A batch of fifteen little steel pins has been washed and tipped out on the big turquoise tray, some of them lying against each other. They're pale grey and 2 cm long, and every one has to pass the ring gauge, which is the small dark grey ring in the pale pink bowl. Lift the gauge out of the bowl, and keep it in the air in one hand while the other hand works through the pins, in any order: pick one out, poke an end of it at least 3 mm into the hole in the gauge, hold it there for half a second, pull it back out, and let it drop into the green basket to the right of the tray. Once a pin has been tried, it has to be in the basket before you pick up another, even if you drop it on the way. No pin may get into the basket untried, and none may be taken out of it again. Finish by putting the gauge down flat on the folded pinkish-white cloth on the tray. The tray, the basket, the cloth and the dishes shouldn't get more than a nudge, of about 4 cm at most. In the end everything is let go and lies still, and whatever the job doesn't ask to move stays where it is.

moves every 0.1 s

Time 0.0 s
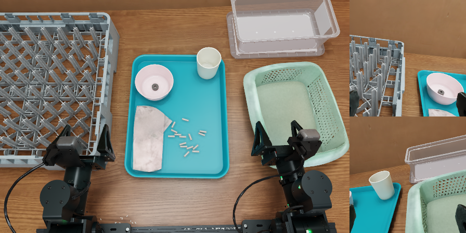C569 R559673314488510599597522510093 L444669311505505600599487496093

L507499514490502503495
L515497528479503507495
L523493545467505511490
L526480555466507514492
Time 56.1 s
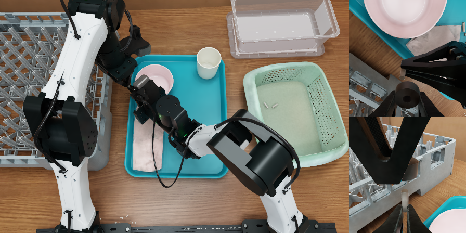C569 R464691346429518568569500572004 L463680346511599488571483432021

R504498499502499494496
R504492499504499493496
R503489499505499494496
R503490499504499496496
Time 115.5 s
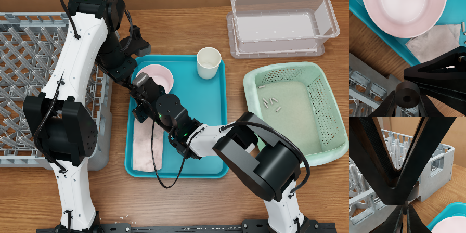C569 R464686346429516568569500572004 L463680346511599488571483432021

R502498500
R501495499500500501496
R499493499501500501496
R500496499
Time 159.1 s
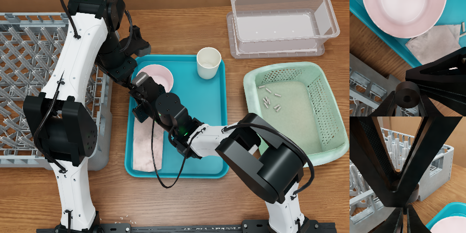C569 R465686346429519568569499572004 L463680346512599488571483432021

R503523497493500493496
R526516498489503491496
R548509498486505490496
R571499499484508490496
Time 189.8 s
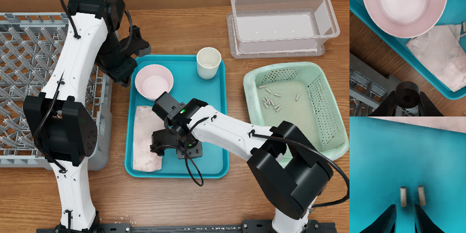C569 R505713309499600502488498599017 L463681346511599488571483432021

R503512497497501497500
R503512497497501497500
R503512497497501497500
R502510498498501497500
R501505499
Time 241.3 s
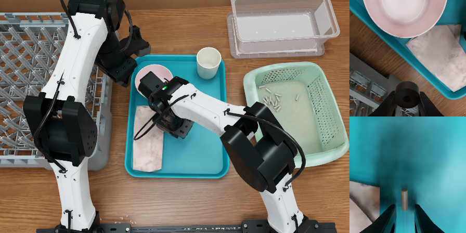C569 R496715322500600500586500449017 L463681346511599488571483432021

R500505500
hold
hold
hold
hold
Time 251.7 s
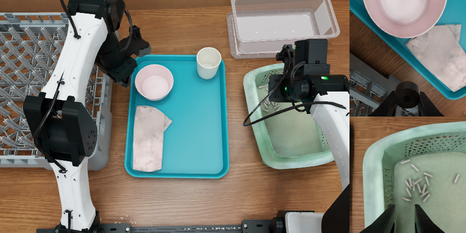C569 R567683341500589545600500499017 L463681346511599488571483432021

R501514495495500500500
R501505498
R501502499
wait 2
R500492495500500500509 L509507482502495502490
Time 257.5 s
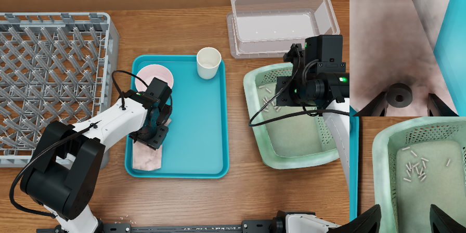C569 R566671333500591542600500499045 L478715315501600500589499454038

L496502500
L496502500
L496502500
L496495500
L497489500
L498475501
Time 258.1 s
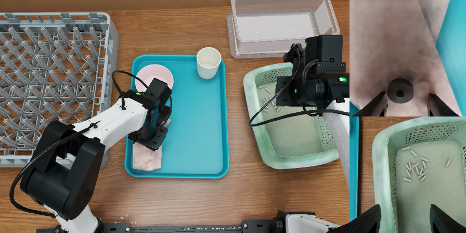C569 R566671333500591542600500499045 L476715313499600496589500454038

L502462505
L507440513505500497511
L509422517508500495511
L510420518511500494512
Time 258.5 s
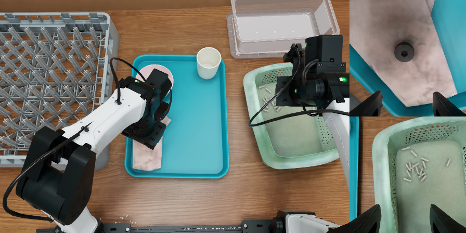C569 R566671333500591542600500499045 L475701312495599491589500454050

L509427517511500493507
L506451512508500495500
L506469509507500495500
L505480506506500496500
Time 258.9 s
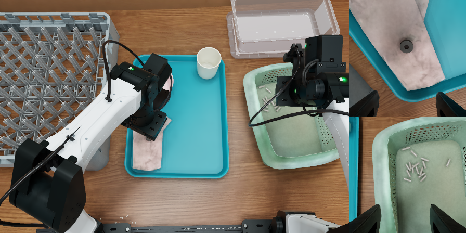C569 R566671333500591542600500499045 L476690314497600495589500454055

L504481505506500496500
L503481505506500496500
L503481506506500496500
L504483505505500496500
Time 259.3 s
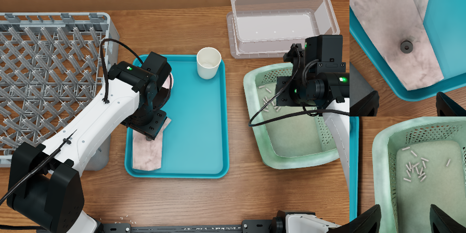C569 R566671333500591542600500499045 L477688315498600498589500454055

L503488503503500497500
L502495501
hold
hold
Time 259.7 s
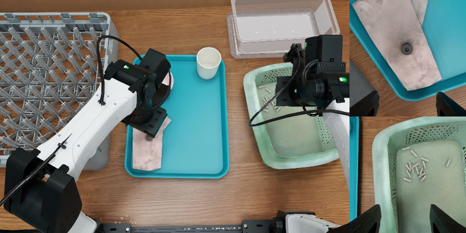C569 R566671333500591542600500499045 L477685316500600500589500454055

hold
hold
hold
hold
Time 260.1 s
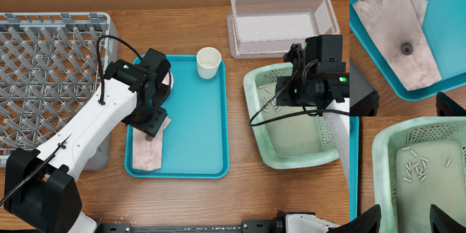C569 R566671333500591542600500499045 L477685316500600500589500454055

hold
hold
hold
hold
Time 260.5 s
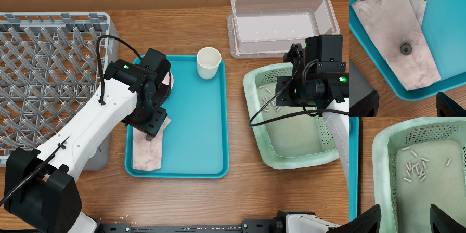C569 R566671333500591542600500499045 L477685316500600500589500454055

hold
hold
hold
hold
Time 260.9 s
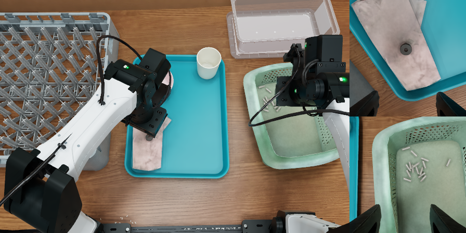C569 R566671333500591542600500499045 L478685316500600500589500454055

done
